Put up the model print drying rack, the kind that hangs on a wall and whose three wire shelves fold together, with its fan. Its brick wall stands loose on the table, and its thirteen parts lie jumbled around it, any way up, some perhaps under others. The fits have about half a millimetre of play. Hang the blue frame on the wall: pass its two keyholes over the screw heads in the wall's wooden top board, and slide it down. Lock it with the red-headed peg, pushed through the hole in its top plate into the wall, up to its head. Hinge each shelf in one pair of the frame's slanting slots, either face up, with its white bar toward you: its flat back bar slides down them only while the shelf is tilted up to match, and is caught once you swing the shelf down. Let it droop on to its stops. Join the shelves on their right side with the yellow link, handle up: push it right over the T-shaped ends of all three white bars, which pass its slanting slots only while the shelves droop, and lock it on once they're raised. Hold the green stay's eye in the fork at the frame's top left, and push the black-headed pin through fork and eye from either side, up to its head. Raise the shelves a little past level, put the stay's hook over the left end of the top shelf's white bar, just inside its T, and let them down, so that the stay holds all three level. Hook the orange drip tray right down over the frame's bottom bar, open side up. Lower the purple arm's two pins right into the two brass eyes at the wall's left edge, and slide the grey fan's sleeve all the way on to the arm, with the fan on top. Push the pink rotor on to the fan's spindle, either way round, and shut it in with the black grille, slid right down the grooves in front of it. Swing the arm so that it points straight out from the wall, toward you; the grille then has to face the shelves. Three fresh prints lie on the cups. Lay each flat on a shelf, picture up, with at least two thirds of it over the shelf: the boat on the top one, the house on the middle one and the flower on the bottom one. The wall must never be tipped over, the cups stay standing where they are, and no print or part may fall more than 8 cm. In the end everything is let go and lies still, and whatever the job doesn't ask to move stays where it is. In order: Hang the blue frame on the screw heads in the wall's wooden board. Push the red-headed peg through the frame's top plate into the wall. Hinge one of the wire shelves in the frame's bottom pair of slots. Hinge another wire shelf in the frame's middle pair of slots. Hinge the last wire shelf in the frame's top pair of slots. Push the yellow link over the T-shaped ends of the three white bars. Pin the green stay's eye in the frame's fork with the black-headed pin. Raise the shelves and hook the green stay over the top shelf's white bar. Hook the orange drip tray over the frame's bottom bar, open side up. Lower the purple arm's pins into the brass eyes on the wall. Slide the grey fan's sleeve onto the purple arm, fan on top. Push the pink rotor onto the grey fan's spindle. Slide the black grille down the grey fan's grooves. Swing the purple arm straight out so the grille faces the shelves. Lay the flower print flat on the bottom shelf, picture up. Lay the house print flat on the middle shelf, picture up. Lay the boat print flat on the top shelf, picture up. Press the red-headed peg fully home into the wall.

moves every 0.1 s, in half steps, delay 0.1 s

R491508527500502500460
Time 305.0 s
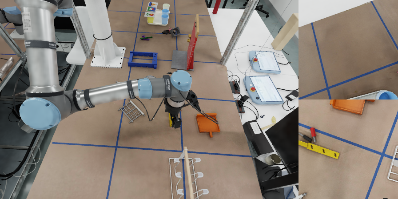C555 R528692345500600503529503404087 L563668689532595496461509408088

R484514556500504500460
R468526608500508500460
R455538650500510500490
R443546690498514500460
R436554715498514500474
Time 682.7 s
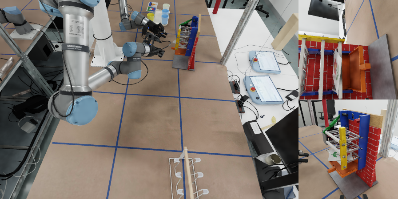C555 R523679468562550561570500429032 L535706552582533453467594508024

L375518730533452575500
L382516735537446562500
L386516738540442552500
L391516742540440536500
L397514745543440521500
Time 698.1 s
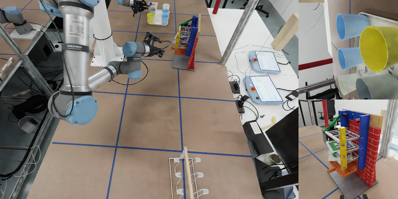C555 R523679468562550561570500429032 L499716693588533534463593504023

L456510676484536447500
L464504647483534454500
L475500616484532462500
L486496572487524473500
L493496541492516485500
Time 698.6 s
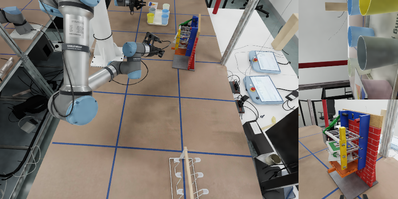C555 R523679468562550561570500429032 L492718718597513519487599501023

L496496521495508493500
L499498510
L500498504
hold
hold
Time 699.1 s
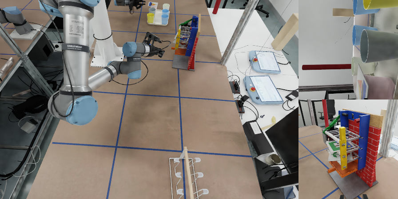C555 R523679468562550561570500429032 L491718721599509513491600499023

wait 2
L508508503
L515520506
L525532509
L531544511
L541540509
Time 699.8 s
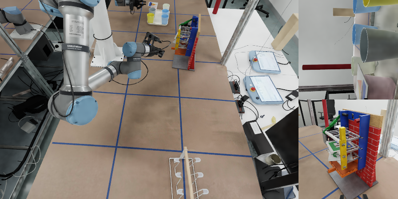C555 R523679468562550561570500429032 L493719722599508513492600499023

L547536509
L547526507
L543518505
L530510503500500500478
L520506500500500500478
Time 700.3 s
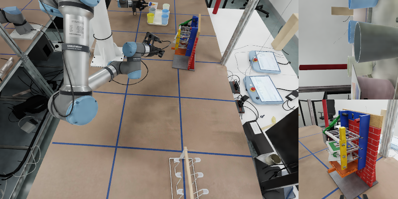C555 R523679468562550561570500429032 L500724724599508513492600499023

L510504499500500500478
L504504498
L500492498500500500488
L500478498
L498462498
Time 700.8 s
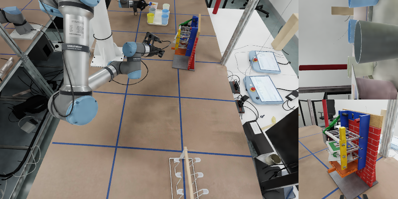C555 R523679468562550561570500429032 L502724724599508513492600499002

L500446500
L500454500
L500466498
L500480498
L500490498
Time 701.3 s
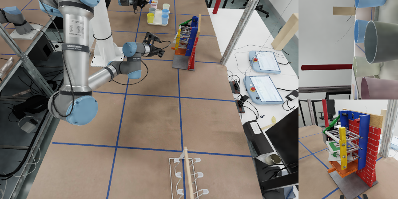C555 R523679468562550561570500429032 L502718724599508513492600499002

L500496500
hold
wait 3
L505486473501494506499
L510472449503490510499
L521450405506482519499
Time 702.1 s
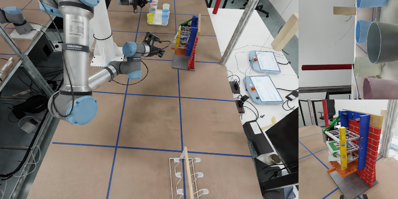C555 R523679468562550561570500429032 L502717723599509514491600499002

L531430368509476527499
L538420341508474533499
L544412322508476537499
L546408307505480540499
L550408301503484540499
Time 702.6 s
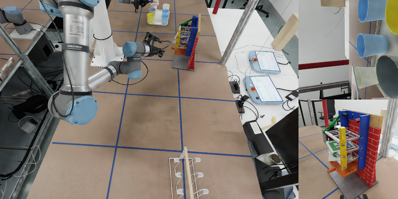C555 R523679468562550561570500429032 L505708705594522527477597502002

L553406291499490542499
L556404282497494543499
L556406272493500543499
L558406266489506542499
L558408264486514538499
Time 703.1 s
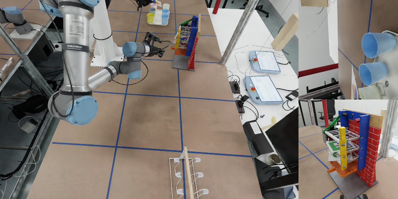C555 R523679468562550561570500429032 L512696675585542533456590500002

L558410264484520534499
L558412264481526528499
L556414264480530522499
L556416264478534517499
L555418262477536511499
